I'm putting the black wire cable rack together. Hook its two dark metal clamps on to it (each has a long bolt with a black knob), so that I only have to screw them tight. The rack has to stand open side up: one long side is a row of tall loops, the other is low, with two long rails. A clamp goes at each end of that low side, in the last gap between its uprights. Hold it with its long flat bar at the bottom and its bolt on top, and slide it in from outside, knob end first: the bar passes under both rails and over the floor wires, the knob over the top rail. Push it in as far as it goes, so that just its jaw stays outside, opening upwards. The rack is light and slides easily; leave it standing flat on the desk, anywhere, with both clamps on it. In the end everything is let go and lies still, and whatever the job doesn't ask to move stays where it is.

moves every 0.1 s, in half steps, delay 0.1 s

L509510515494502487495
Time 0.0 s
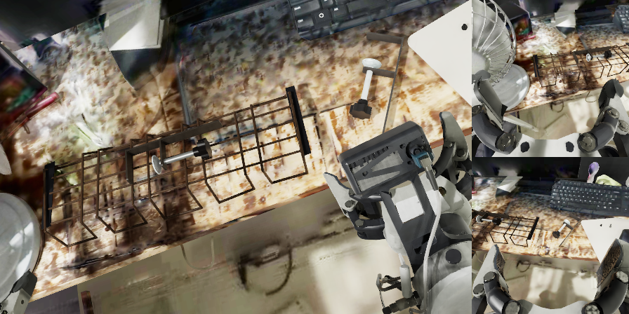C561 R487664318465525590594502535121e540639188 L373664294499529596600499501120e380637156

L518520528487504475495
L528526550479508466488
L535534564473510457490
L538534575467518463484
L538538578460524470489
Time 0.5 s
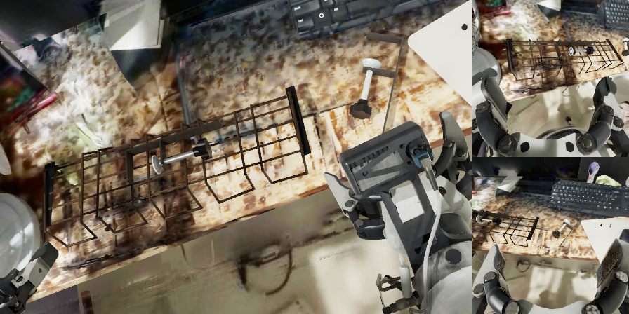C561 R487664318465525590594502535121e540639188 L380672303517546587595470497107e377646170

L538536583456528484484
L540536584451528495489
L540536584449524510484
L540536584450520520489
L541534582451508529488
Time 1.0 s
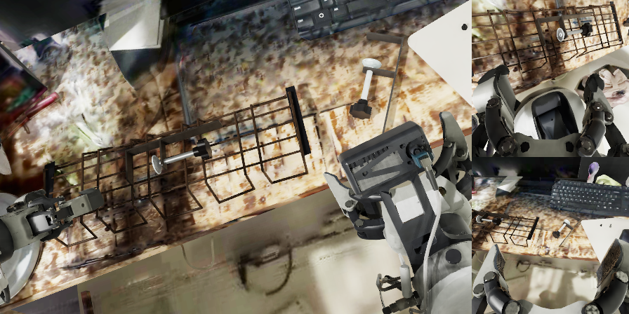C561 R487664318465525590594502535121e540639188 L391687322534581547593464495081e368652215

L542534580452498536493e504440679
L544532572459488536494e519432658
L530530566467480538500
L528522546476484527500
L522514533483488520500
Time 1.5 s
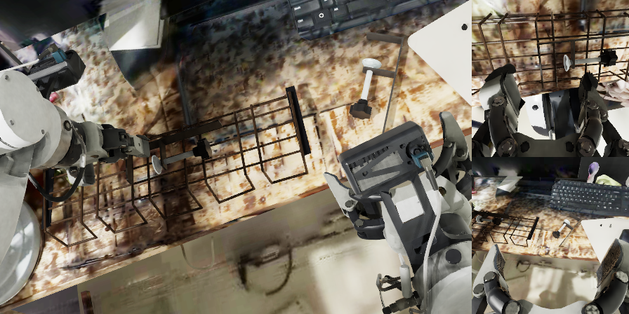C561 R487664318465525590594502535121e540639188 L399695337506598520599491514073e372641248

L507508516491492511500
L506502506e500486514
Le491494504
L494500501
hold
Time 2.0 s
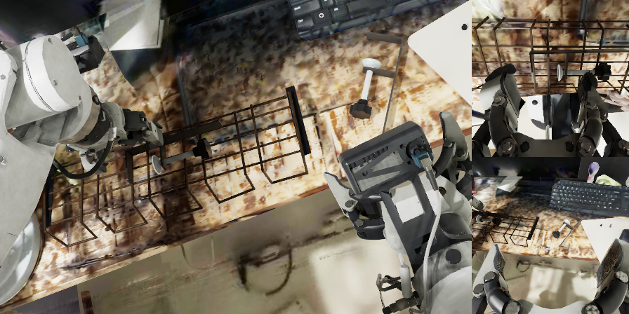C561 R487664318465525590594502535121e540639188 L401697340499599514598498518073e377635256

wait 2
L497518501504500500500
L497538501508500503500
L499548494
L499546497502500501500
L503538502
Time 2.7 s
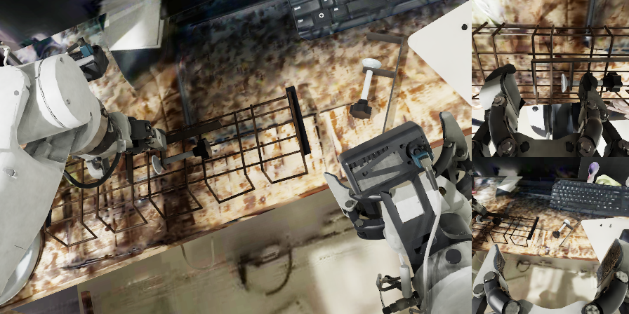C561 R487664318465525590594502535121e540639188 L400703341498598518598499518073e378637255

L503536502e503494507
L504520500498500499460e499494506
L494506501499500502460
L496502500500500500460
L498502499500500500460
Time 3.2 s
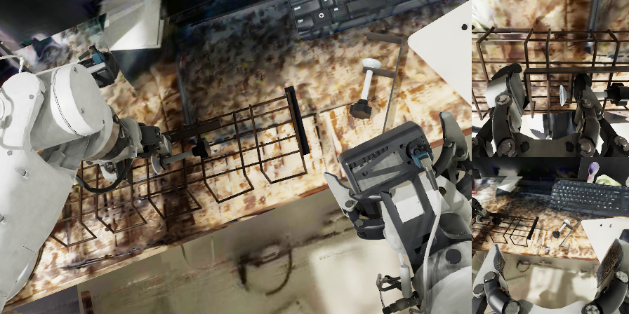C561 R487664318465525590594502535121e540639188 L401708341498598518598498518061e379636255

L498502499500500500460
L498502499500500500460
hold
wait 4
R485500502504496486493 L498472499
R470500503510490473493 L501440498
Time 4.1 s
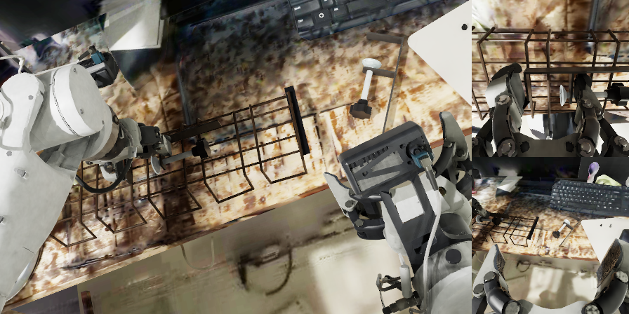C561 R486664318466526590593497536119e541640190 L400707340498598517598498518061e377635256

R446498504514482459485 L515406502497510493490
R436500505517480447489 L531390503495522485490
R426498506519478443483 L549390500492536476490
R425498507521476444488 L560400495488548474490
R425498507519476443482 L542424498490540482490
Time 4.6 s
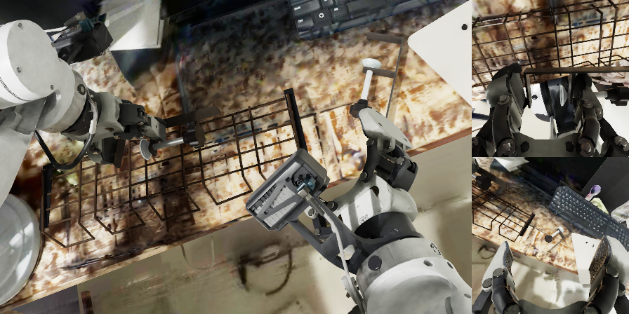C561 R471664319463529588573451547096e543645202 L412684338520598506598481495061e369627260

R425498507519476443488 L525446501494526487490
R425496507522476443482 L512474500497512493490
R426496508522478443488 L501490503
R426498508520478442482 Le486474508
R425494507519478443488 Le482470510
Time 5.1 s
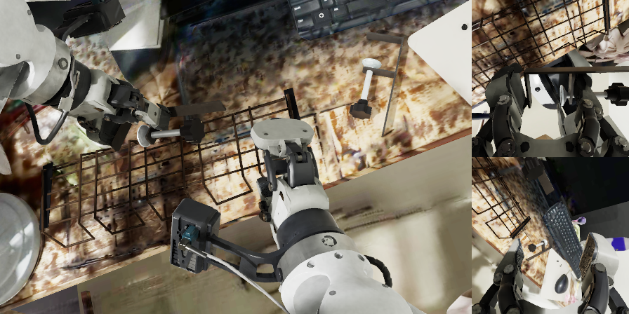C561 R454665320463535586526414545071e540652219 L416678337527596501595473485061e366618266

R429494508519478446484 L491496504
R432494507520478449489 L496496502
R448496508514484462489 L502496501
R461496506510490473494 L502496501e490476508
R481496504506496487500 L502496501e490476508
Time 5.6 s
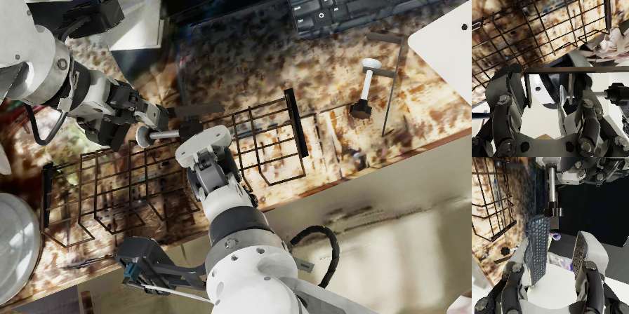C561 R440665322465538586482407534051e532657232 L416678337527596501595473485061e364614267

R492498502 L492496505
L501496503
L502496501
L502496501
L502496501
L502496501
L502496501
L502498501
